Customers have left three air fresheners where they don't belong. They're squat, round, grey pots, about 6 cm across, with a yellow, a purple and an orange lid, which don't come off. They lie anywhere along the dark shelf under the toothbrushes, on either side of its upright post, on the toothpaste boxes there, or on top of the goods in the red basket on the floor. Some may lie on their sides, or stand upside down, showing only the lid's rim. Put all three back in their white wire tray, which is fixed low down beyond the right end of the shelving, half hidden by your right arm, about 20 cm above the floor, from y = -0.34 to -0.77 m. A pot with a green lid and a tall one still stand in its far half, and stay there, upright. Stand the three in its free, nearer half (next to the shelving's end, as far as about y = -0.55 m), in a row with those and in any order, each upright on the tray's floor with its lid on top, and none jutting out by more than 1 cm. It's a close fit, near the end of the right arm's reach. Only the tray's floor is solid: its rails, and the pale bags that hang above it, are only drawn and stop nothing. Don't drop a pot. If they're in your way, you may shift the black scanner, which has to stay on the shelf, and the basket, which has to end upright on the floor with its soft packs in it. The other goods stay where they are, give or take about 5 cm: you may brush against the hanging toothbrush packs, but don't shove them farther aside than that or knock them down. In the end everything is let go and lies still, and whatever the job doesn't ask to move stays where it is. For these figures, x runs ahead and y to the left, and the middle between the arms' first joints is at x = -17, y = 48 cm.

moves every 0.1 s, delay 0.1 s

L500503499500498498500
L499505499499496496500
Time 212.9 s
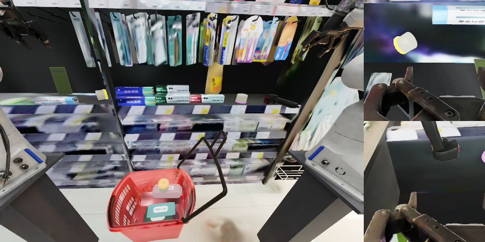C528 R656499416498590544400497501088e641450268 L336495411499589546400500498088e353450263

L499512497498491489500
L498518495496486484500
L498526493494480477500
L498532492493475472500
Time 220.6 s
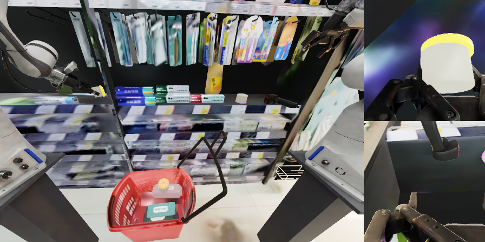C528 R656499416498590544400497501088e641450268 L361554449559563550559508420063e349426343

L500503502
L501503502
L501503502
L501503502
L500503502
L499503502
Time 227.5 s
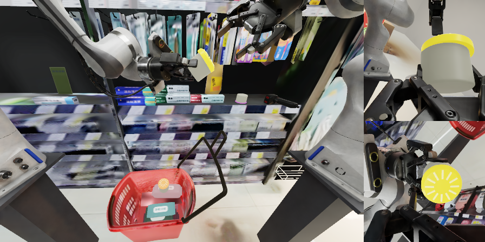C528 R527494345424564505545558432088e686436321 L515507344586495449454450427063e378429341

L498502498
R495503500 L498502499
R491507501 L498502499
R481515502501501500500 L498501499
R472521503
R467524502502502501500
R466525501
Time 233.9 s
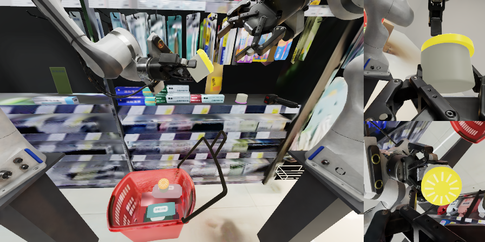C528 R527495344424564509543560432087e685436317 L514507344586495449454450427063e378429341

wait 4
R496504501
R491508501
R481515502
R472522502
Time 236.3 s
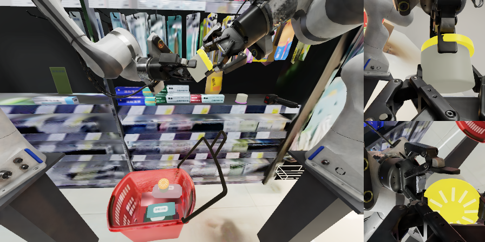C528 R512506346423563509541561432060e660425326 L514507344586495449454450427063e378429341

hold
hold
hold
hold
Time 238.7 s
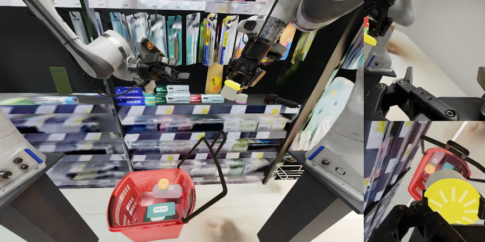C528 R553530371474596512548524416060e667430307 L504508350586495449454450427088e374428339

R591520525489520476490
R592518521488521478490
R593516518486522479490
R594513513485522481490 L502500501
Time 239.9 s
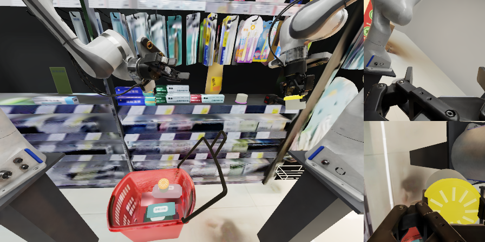C528 R633544376515591461492461408060e658429301 L504508350586495449454450427088e374427339

R592519488491520494490
R589527488494517494490
R587534490496515495490
R583545494501512495490
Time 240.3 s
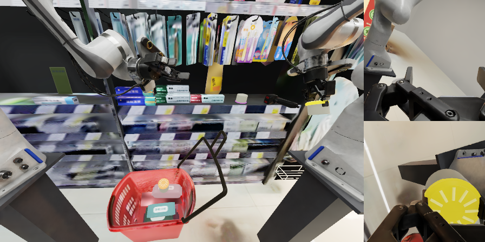C528 R659550372509586450474454415060e654428305 L504508350586495449454450427088e374427339

R580552495503509495490
R576558496507505494490
R574560495509503494490
R566561491511499495490
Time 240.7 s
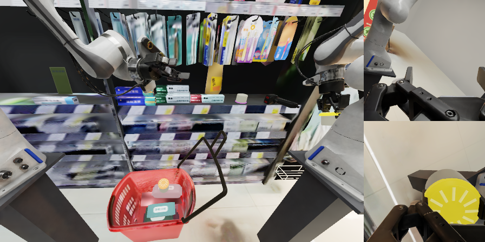C528 R681564371507589455465460415060e653425316 L504508350586495449454450427088e374428339

R559561486512496497490
R542561478510491499490
R528562472508487502490
R525561472506485504490
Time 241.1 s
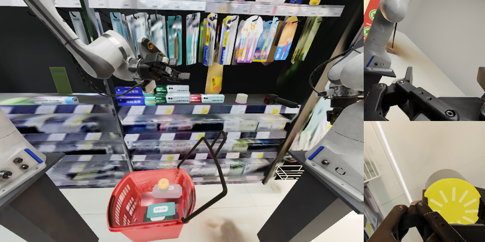C528 R697581368511594467468472410060e656425332 L504508350586495449454450427088e374428339

R528561474504484505490
R540562482503483506490
R550564489502482506490
R555567502502484507490
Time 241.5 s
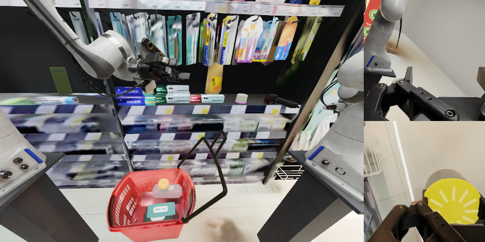C528 R704597362510596475484477404060e665431353 L504508350586495449454450427088e374428339

R555569513503486508490
R552574526506489509490
R550577536508492510490
R546580544511496510490
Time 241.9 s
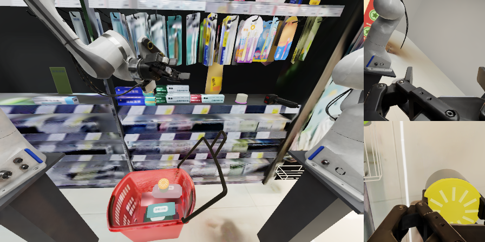C528 R719613364506597478499478402060e685446366 L504508350586495449454450427088e374428339

R543582549513498509490
R538584552514500507490
R534585554514501506490
R529586558514502504490
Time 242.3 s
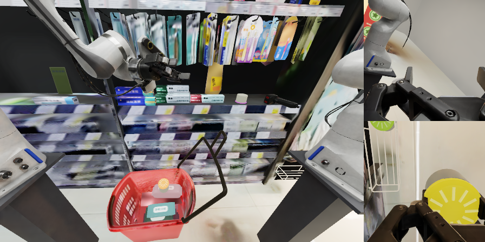C528 R733633375499599489503489401060e705465362 L504508350586495449454450427088e374428339

R526587561513502503490
R522588561512502501490
R520588562511502499490
R516582555509502498490
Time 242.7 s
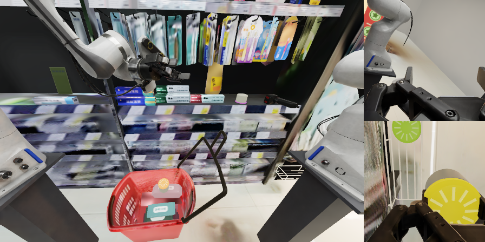C528 R741655389497600498503498400060e715488361 L504508350586495449454450427088e374428339

R514575549507502498490
R509559537505502498490
R507545529504501499490
R503529520503501499490
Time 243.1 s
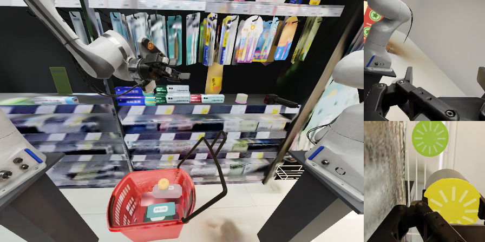C528 R745673400499600503503503400060e716508364 L504508350586495449454450427088e374428339

R501517513503502500490
R499509509e501512495
R497506507
R496504507
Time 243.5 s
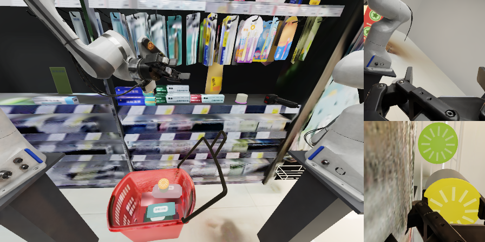C528 R746678403501600504503504400060e715514365 L504508350586495449454450427088e374428339

R494504506
R494504505
R496504502
R498502500
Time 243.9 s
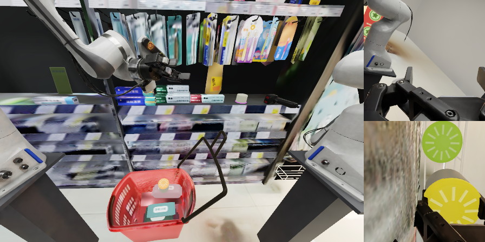C528 R745679404500600506503506400060e715515364 L504508350586495449454450427088e374428339

hold
hold
hold
hold
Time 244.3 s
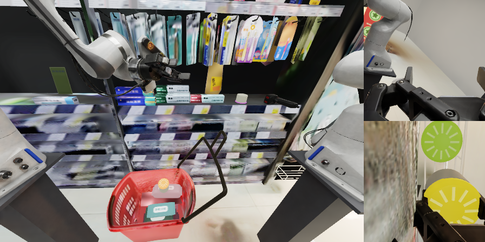C528 R745679404500600506501506400060e716516363 L504508350586495449454450427088e374428339

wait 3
R500505500
R499510501
R499523502
R499535504500499501490
R499542505
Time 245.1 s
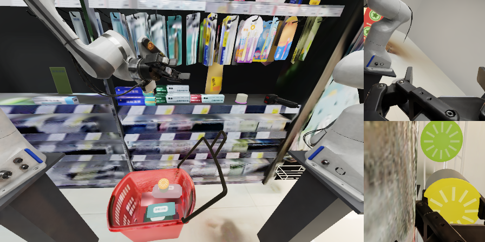C528 R745681404499600505501505400060e715518363 L504508350586495449454450427088e374428339

R501546506
R503542505
R505537504502498499490
R506530503503498499490
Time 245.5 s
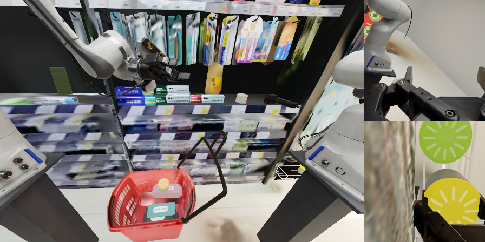C528 R744692405498600504500504400060e713528362 L504508350586495449454450427088e374428339

R507525503502498499490
R507521503
R506518502
R505514503
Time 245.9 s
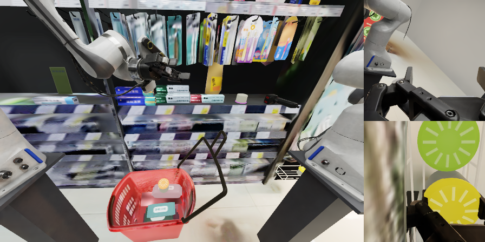C528 R745698405499600504500504400060e711536361 L504508350586495449454450427088e374428339

R503511502
R501508503
R501506503
R501505501
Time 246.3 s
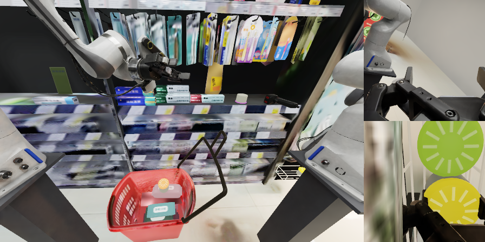C528 R745700406498600506500506400060e709538362 L504508350586495449454450427088e374428339

R502504499
R502504498
R502504498
R502503499
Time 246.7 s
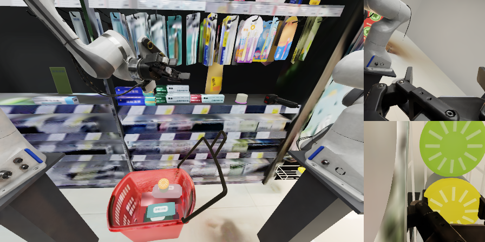C528 R745701406498600505501505400060e708539363 L504508350586495449454450427088e374428339

R502501501
R501500501
hold
hold
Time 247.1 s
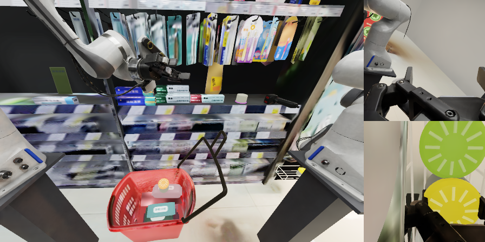C528 R746702406499600506502506400060e708540364 L504508350586495449454450427088e374428339

hold
hold
hold
R499500500500501501519
R499500500500501501519
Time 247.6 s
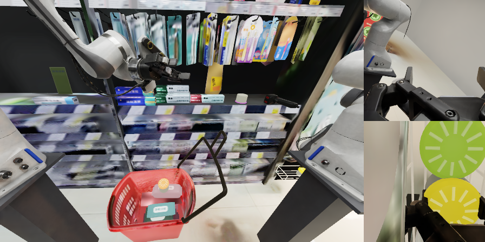C528 R746702406499600506502506400060e708540364 L504508350586495449454450427088e374428339

R499500500500500500519
R499500500500500500513
R499497501
R499495500
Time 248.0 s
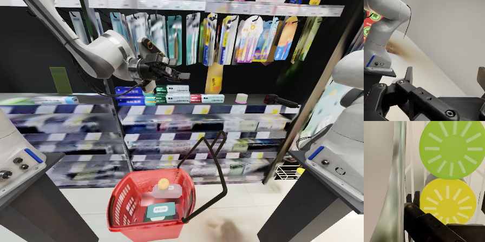C528 R746701406499600506502506400079e708540364 L504508350586495449454450427088e374428339

R499487500
R499480499501500501500
R498465495
R497452490
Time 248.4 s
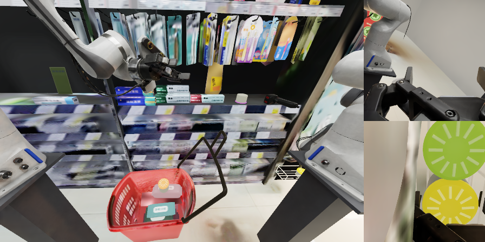C528 R747700407500600507502507400079e708538364 L504508350586495449454450427088e374428339

R495434476499499502508
R493420465498498503508
R485408454496493506506
R478400448494488508500
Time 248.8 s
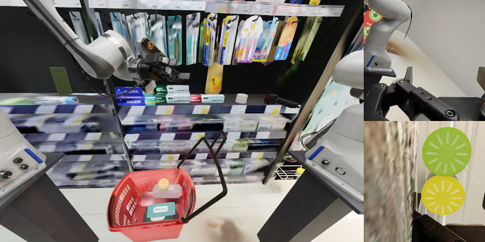C528 R749687404501600508503508400087e713524364 L504508350586495449454450427088e374428339

R471396446492482509500
R465394444490479509500
R460394445487475507500
R458395447486474505500
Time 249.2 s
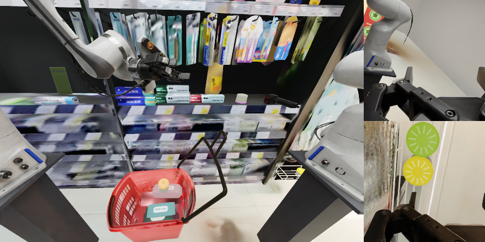C528 R747663392496600502519503402087e717497359 L504508350586495449454450427088e374428339

R455396449484471500500
R454397451484469497500
R448398458488467493500
R443399465492466491500
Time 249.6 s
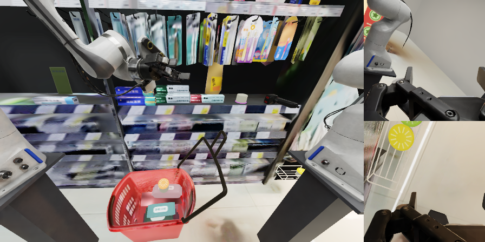C528 R739638380498599489546491412087e709471360 L504508350586495449454450427088e374428339

R434405477506470493500
R426411488518475496500
R418420498527482503500
R415427503530487508500
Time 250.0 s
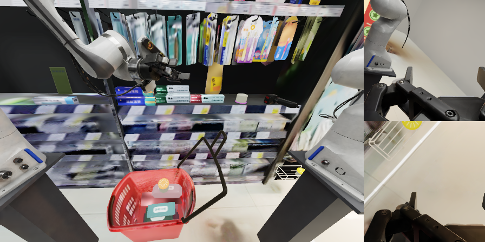C528 R724614375510599495572490432087e691450364 L504508350586495449454450427088e374428339

R421439505524490511500
R432446505518492510500
R441454504511494508500
R446460506507495507500
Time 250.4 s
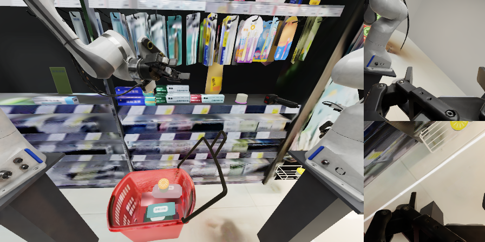C528 R702599377498598519581513442087e685439352 L504508350586495449454450427088e374428339

R444464507503495506500
R443467507500495506500
R440468506499494506500
R438468506498493506500
